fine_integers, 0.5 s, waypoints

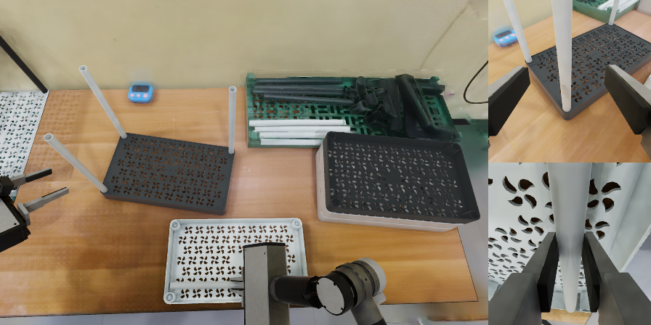R 328 53 31, 10 43 -90, -99 1 -11, 13. L 508 404 175, 62 -63 -47, -71 -71 0, 50. Camera 287 68 718, 44 -5 -90, -2 -100 5
32822,5270,3050,-19485,19111,3358,1317,50768,40420,17550,22138,-9176,13329,5020

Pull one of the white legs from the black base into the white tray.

33019,4837,2763,-19687,18951,3128,2792,50764,40427,17543,22110,-9127,13338,4995
